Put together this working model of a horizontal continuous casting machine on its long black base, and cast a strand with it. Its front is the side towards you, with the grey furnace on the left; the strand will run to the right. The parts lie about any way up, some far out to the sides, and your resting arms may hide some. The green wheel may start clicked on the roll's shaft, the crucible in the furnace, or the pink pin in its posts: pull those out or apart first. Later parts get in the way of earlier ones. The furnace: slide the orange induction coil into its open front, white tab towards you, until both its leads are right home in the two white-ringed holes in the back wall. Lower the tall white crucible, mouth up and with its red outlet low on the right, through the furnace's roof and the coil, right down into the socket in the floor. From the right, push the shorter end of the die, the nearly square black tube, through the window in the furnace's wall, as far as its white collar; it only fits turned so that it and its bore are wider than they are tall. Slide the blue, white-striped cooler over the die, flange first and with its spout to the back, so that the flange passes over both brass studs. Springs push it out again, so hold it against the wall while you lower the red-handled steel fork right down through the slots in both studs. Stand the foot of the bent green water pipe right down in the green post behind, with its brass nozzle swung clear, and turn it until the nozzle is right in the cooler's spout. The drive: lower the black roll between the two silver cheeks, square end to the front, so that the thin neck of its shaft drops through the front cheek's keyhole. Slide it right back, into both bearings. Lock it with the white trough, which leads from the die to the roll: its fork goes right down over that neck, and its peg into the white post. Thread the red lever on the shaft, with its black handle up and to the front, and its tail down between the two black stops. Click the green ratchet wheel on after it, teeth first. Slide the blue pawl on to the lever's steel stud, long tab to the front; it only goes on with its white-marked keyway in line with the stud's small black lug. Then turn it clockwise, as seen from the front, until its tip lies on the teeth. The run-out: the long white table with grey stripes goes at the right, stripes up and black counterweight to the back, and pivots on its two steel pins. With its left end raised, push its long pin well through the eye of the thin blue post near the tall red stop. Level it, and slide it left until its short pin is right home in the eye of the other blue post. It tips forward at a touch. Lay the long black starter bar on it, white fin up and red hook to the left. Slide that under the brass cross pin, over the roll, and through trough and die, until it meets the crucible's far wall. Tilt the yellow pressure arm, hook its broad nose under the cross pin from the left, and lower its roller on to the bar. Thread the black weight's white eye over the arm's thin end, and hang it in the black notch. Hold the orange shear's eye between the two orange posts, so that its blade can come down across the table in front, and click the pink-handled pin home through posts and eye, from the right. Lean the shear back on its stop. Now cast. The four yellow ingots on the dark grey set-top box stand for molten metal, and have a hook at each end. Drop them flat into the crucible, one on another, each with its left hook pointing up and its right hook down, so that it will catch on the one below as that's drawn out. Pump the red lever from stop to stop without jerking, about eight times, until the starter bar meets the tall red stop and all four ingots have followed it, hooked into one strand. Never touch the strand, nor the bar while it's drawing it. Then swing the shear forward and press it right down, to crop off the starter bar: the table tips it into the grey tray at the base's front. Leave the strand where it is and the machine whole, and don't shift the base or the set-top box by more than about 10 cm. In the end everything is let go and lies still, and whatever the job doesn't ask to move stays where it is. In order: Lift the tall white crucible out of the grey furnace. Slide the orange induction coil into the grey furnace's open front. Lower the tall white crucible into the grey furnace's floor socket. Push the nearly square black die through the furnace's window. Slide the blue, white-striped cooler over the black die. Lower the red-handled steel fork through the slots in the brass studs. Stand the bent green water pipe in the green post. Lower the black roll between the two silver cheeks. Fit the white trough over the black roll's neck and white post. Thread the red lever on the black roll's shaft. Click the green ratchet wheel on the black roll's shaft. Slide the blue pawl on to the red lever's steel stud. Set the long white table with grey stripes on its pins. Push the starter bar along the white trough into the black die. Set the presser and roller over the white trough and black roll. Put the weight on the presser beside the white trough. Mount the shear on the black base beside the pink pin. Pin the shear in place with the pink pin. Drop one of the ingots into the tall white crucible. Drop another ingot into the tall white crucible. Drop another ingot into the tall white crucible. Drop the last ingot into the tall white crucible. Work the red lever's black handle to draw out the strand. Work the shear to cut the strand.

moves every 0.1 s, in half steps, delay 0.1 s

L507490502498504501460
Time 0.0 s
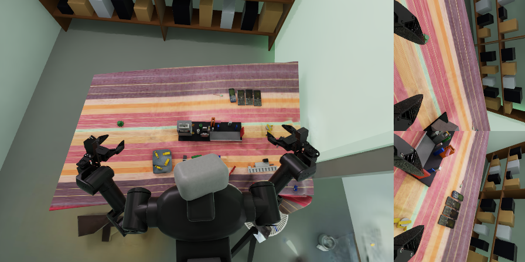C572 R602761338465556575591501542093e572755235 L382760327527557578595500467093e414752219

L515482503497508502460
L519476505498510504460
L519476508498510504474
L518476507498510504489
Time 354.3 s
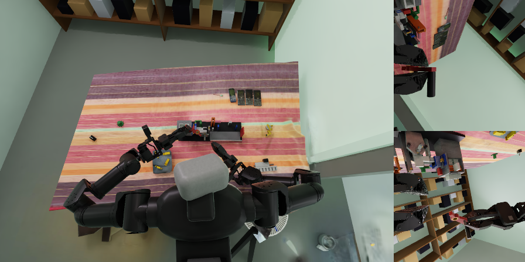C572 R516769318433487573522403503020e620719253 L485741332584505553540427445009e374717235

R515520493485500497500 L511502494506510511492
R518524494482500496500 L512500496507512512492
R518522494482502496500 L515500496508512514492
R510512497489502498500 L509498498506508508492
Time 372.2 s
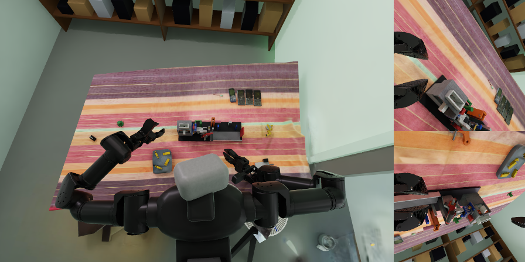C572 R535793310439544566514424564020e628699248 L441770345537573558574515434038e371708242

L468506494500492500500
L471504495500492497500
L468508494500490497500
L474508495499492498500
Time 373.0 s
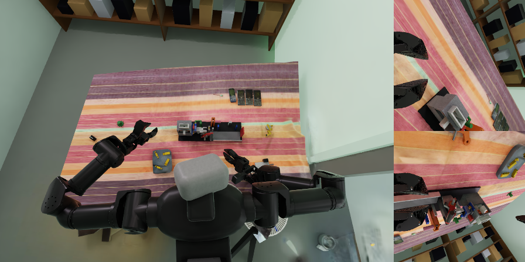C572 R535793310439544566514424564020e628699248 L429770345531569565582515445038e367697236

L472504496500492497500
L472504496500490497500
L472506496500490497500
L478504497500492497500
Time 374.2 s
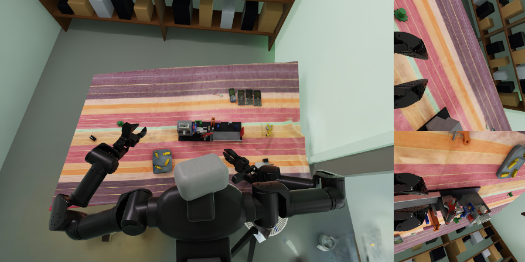C572 R535793310439544566514424564020e628699248 L411771346521565573591514461038e370707223

L478508497502492499500
L476512498500492497500
L472512499502492496500
L473514498502492496500e511522482
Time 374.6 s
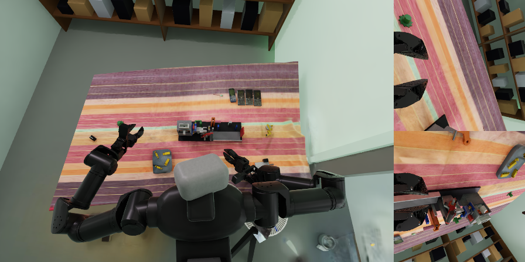C572 R535793310439544566514424564020e628699248 L406772347518563575593513467038e372709220

L472514496500490497500
L475514497500490497500
L473514498500490497500
L479512499500492497500
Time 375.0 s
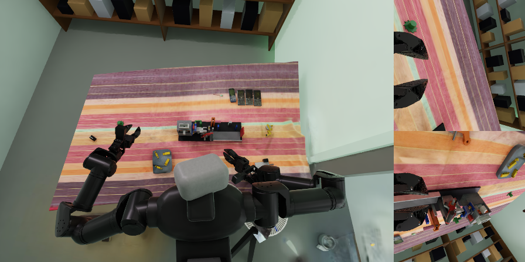C572 R535793310439544566514424564020e628699248 L400774347513562578596512474038e374713217

L480514497500492497500
L480518497502492496500
L478520497502492496500
L478522497500492497500
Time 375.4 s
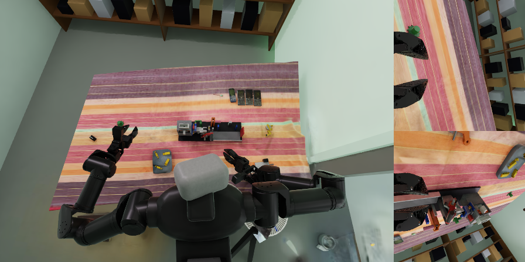C572 R535793310439544566514424564020e628699248 L395776347510560580597511480038e375715215

L478522497500492497500
L478520497500490497500
L478520497500490497500
L483516498500494497500
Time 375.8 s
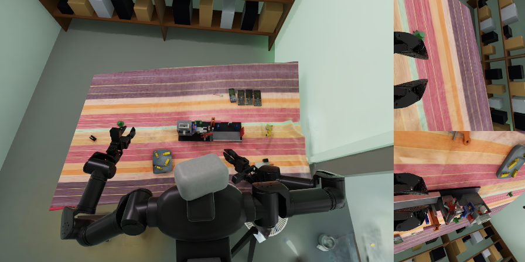C572 R535793310439544566514424564020e628699248 L390779347505559581599510486038e377717214

L482518499500494497500
L482520499502492496500e515522493
L480524497502490496500e517526492
L483524498502492496500
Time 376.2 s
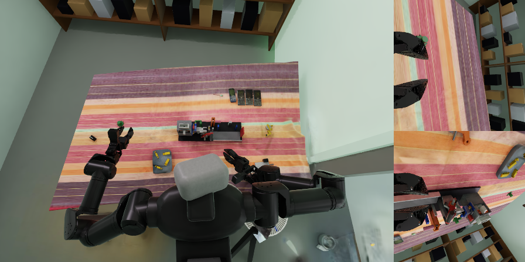C572 R535793310439544566514424564020e628699248 L385782348501557582599509492038e379720213

L482522499502492499500
L480524497500492497500
L480524497502492496500
L483520498500492497500
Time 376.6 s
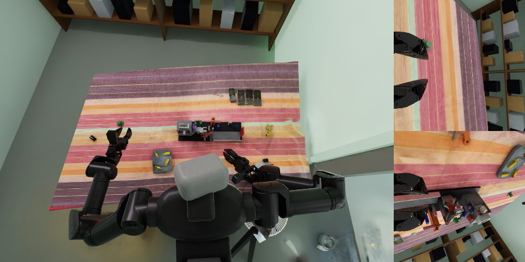C572 R535793310439544566514424564020e628699248 L381786348497555583600508498038e381723213

L486522498500492497500
L484520499502492496500
L480526497502492496500
L482524499500492497500
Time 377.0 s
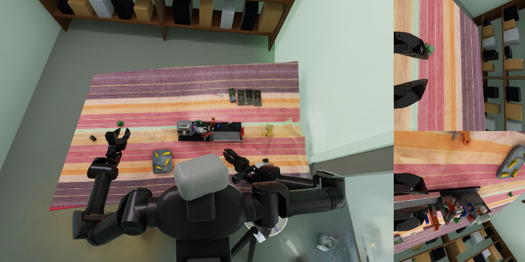C572 R535793310439544566514424564020e628699248 L376789348493554584600506504038e383726213

L482524499500492497500
L482522499502492496500
L482524499502492496500
L486522498500494497500
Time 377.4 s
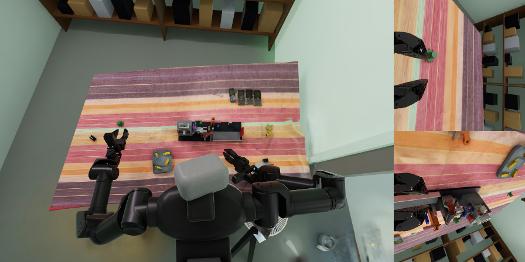C572 R535793310439544566514424564020e628699248 L372793348489553584599504511038e385729213

L489518498500494497500
L489516498500494497500e516518501
L489518498500494497500e516518501
L489516498
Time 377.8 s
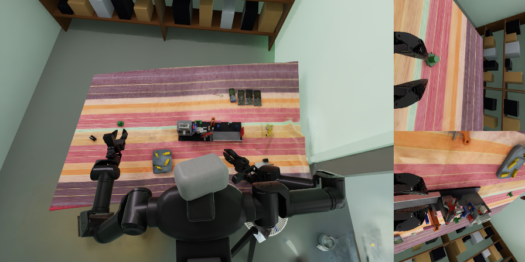C572 R535793310439544566514424564020e628699248 L369796348485552584599503515038e387732214

L490512500502496499500
L493512500
L496514498500496497500
L494512499
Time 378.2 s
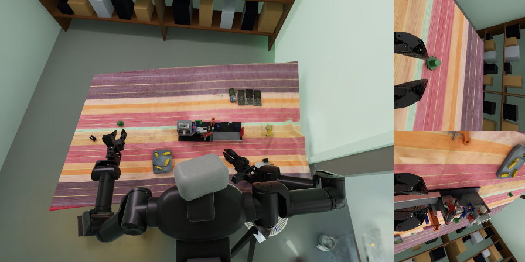C572 R535793310439544566514424564020e628699248 L366798349483551584598502518038e389734214

L496512498500496497500
L496510498
L496510498
L494508499500498500500
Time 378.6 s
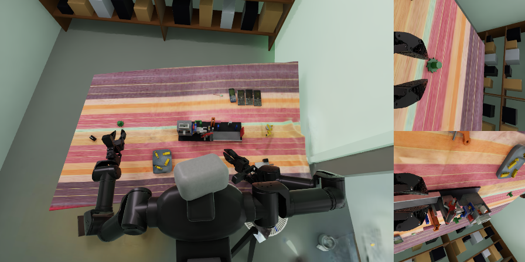C572 R535793310439544566514424564020e628699248 L364800348482551584598501521038e390735215

L497510500
L499512498500498497500
L496510498500496497500
L496510498
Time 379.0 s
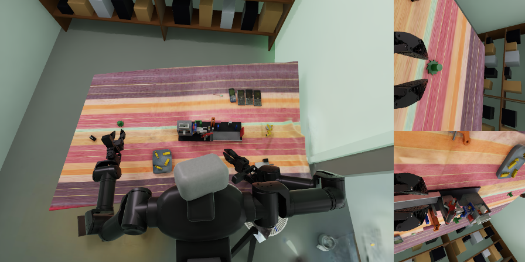C572 R535793310439544566514424564020e628699248 L363801349480550584597501522038e391736215

L497510500
L497510500500498497500
L499506498
L503504498
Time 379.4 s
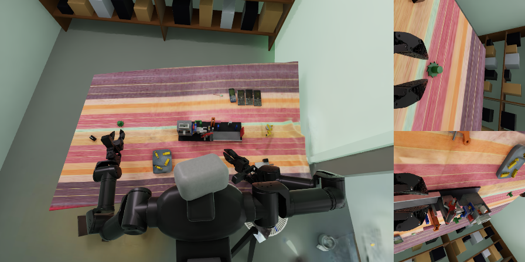C572 R535793310439544566514424564020e628699248 L362802349479550584597500524038e391737216

L504504499
L504504499
L503502498
L503502498
L503502498
L503502498
L503502498
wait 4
L498506511
L496512521
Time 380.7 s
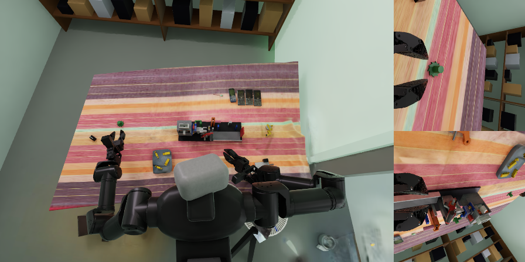C572 R535793310439544566514424564020e628699248 L362803349479550584597500524038e392737216

L494518525
L494518525
L495518526
L497512520
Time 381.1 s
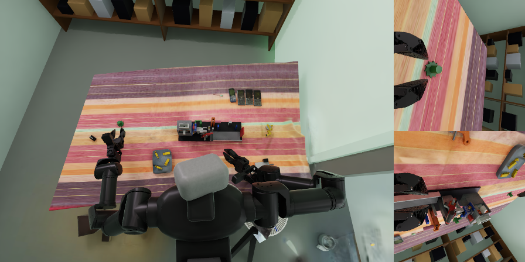C572 R535793310439544566514424564020e628699248 L361806353479550584597500524038e392739221

L497512520
L496514521
L495516526
L495516526
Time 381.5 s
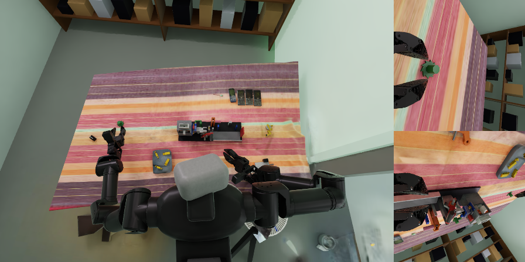C572 R535793310439544566514424564020e628699248 L360808357479550584597500524038e393740226

L495516526
L497512520
L497514520
L495516524
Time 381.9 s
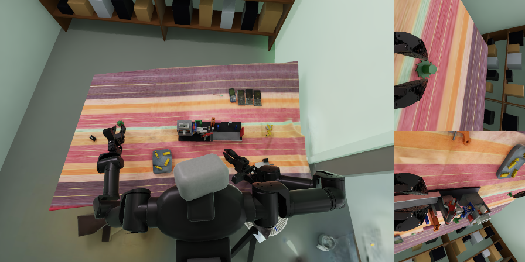C572 R535793310439544566514424564020e628699248 L359810362479550584597500524038e394742232

L495518526
L498510517
L498508514
L497510515
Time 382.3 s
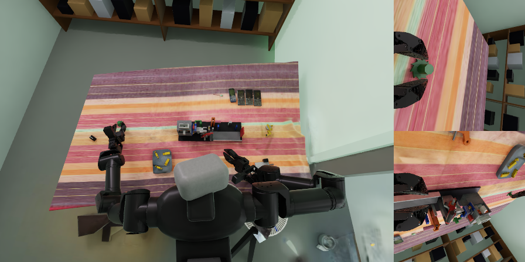C572 R535793310439544566514424564020e628699248 L358813366479550584597499524038e396742237

L498510514
L500508513
L500506507498500501461
L501502504498500501461
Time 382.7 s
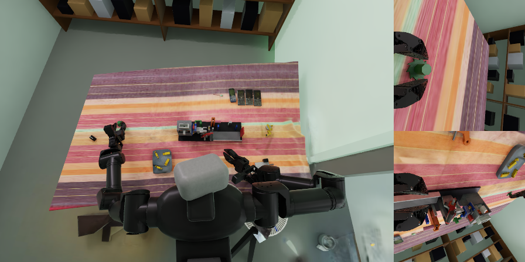C572 R535793310439544566514424564020e628699248 L357814368479550584597500524034e396743240

L500502500500500500471
L500502500501500502479
L500502500501500502479
L502504499498500501479
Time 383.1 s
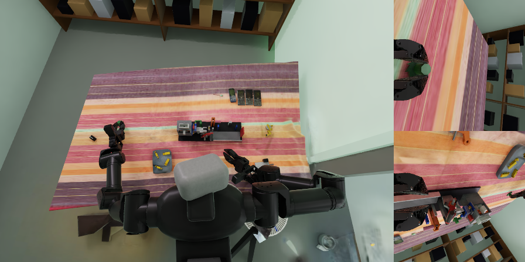C572 R535793310439544566514424564020e628699248 L357814369479550584597500524022e396743241

L502492499
L502478499
L498476501
L498476501
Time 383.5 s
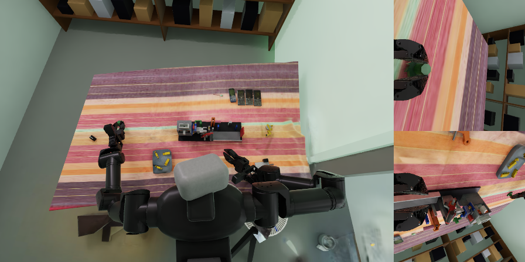C572 R535793310439544566514424564020e628699248 L358812368479551584597500524022e395742239

L500474500
L498468501
L496468501e499500488
L497480500e502502493
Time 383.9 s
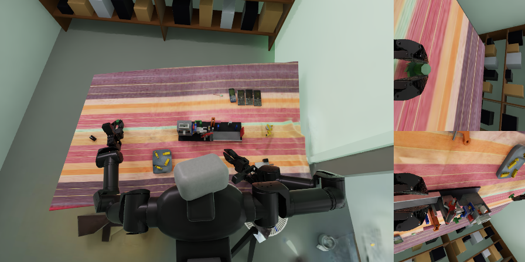C572 R535793310439544566514424564020e628699248 L357807368479551584597500524022e394741238

L498480501
L502478499
L498468501
L498466501
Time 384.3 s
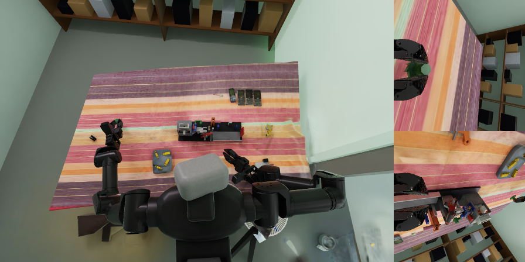C572 R535793310439544566514424564020e628699248 L358803368479551584597500524022e393741236

L497468500
L497476500
L497488500
hold
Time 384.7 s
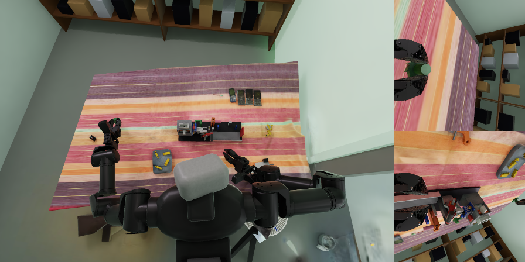C572 R535793310439544566514424564020e628699248 L357797368479550584597500524022e392739234

hold
hold
L510500493501504504490
L519500485503508508490
L524502482503510510490
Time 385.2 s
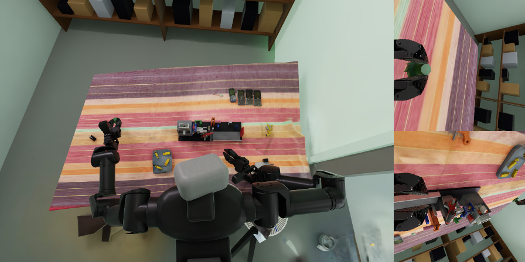C572 R535793310439544566514424564020e628699248 L358797368479549584597502523022e391739233

L525504481503512510490
L527502482503512510490
L521504484500508507490
L522502486500508507490
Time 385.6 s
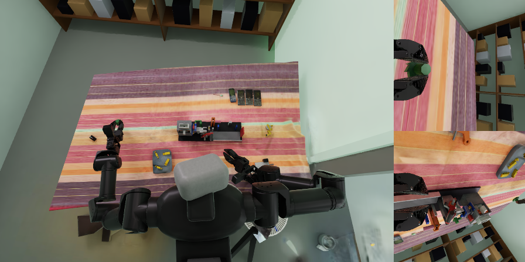C572 R535793310439544566514424564020e628699248 L363797364482546587598508516022e391739228

L523500485503510510490
L528502481503510510490
L529506478502510509490
L527502482503512510490
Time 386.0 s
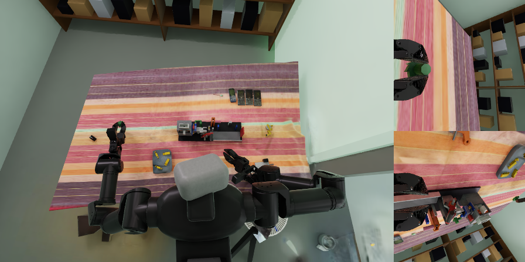C572 R535793310439544566514424564020e628699248 L367797361484544589598514510022e391738223

L522502486502510509490
L523504485500508507490
L525502483502510509490
L525502481503512510490
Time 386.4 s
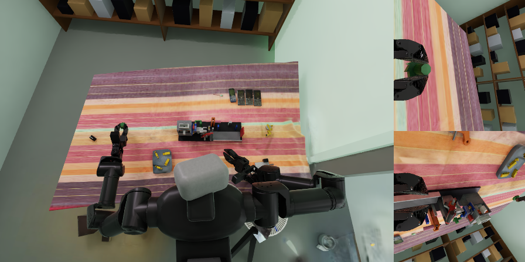C572 R535793310439544566514424564020e628699248 L371796358488541590598520504022e390737220

L527504479503510510490e509502478
L528504481502510509490e509502478
L523502485502508506490
L519498485503508508490
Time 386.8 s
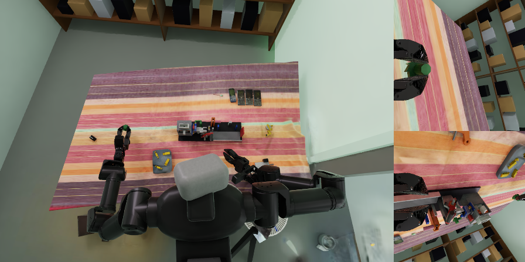C572 R535793310439544566514424564020e628699248 L376797354491539592596527498022e391736216

L523500485504510509490
L527502482503510510490
L528504481500510510490
L529502483502512509490
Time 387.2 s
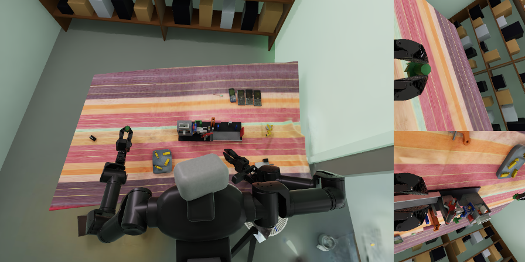C572 R535793310439544566514424564020e628699248 L380796351495536593594533493022e391735213

L523502487503510508490
L522506486502508509490
L522506483502508509490
L529502483502510509490
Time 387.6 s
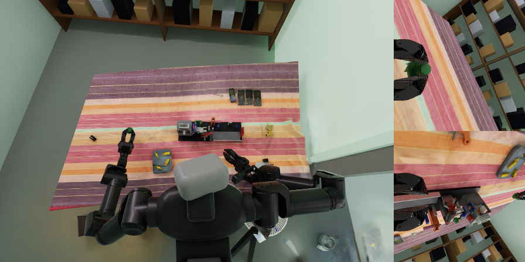C572 R535793310439544566514424564020e628699248 L385796349498534594591539487022e390734211

L531502484503512510490
L531502484503512510490
L522504486500508507490
L522504486500508507490
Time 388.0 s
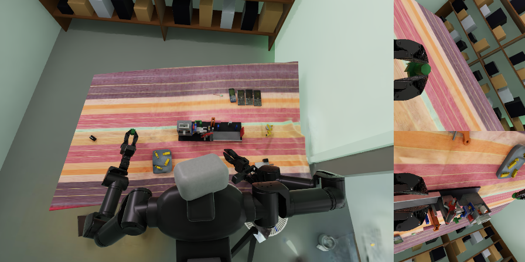C572 R535793310439544566514424564020e628699248 L390796346503533594587545482022e390733209

L529500488504510509490e507502490
L532502486503510510490e507502490
L528506484502510509490
L529502485502510509490
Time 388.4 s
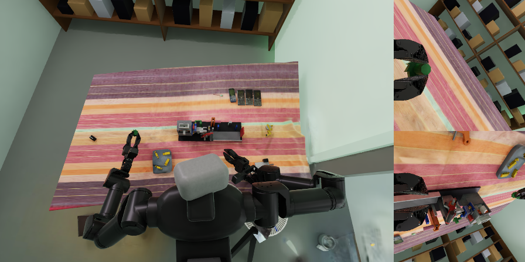C572 R535793310439544566514424564020e628699248 L395796343507531595583552477022e390732207

L523504487503508508490
L526502488503508508490
L526504488502510509490
L530502487502512509490
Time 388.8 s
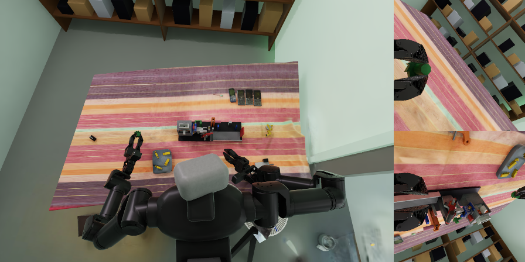C572 R535793310439544566514424564020e628699248 L400796341511530595578557474022e390731207

L532500489503512510490
L533502487503510510490
L527502489502508506490
L527502489502508506490
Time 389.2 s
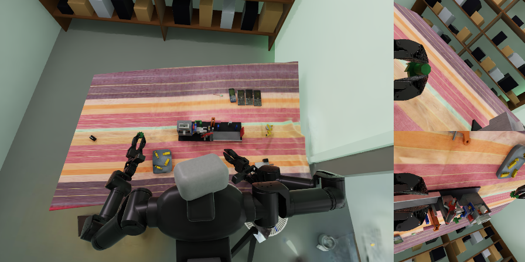C572 R535793310439544566514424564020e628699248 L405796339515529595572563470022e389730206

L528502491502510509490
L534502489503512510490
L532500489503512510490
L533502487502510509490e505502494
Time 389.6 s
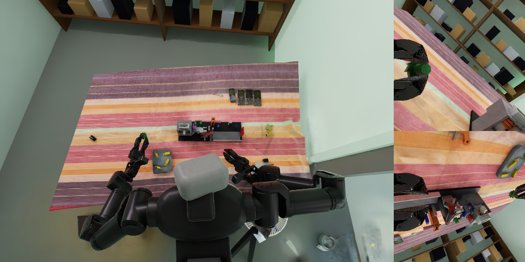C572 R535793310439544566514424564020e628699248 L410796337520528594565568466022e389730206

L528500491503508508490e507504492
L526502491502508506490
L528502491502510509490
L533500490503510510490
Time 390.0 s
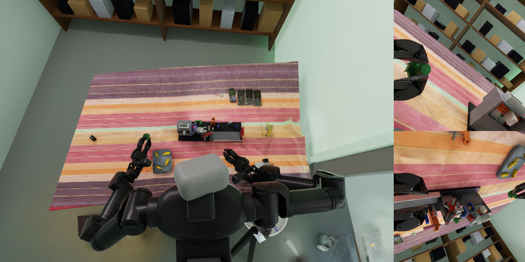C572 R535793310439544566514424564020e628699248 L416796335524528593559572464022e389729205

L532500489503510510490
L533502487502510509490
L526502491502508506490
L526502491502510506490
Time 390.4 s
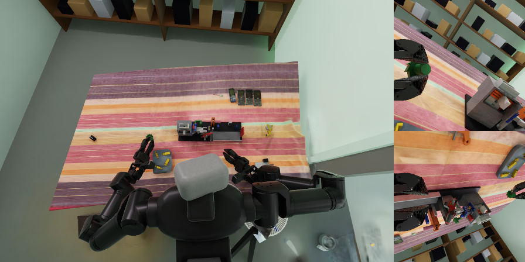C572 R535793310439544566514424564020e628699248 L421796334528528592551577461022e388729205

L530502490503510510490
L532502489503510510490
L534502489502510509490
L532502489502512509490
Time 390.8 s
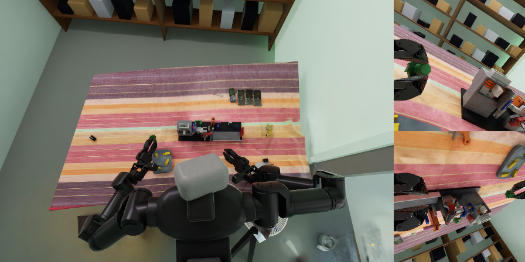C572 R535793310439544566514424564020e628699248 L427796332532528591544581460022e388728205

L527500489503510508490
L526500491503508508490e505502496
L530502490502510509490
L532502489502510509490
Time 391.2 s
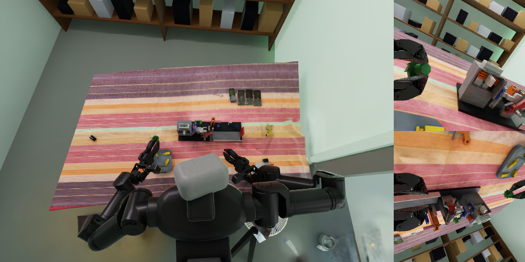C572 R535793310439544566514424564020e628699248 L432796330536528589536584459022e387728206

L532502489503510510490
L532502489503510510490
L526502491500508507490
L527502489500510507490
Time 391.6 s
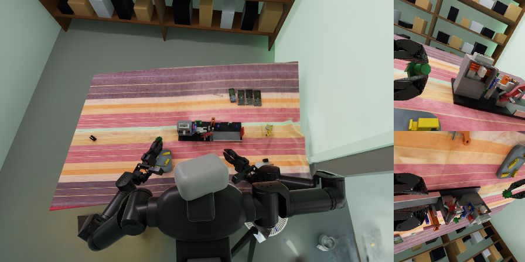C572 R535793310439544566514424564020e628699248 L437796328540529587527587458022e387728206

L530502490502510509490
L532502489503510510490
L533500490504510509490
L533500490503512508490
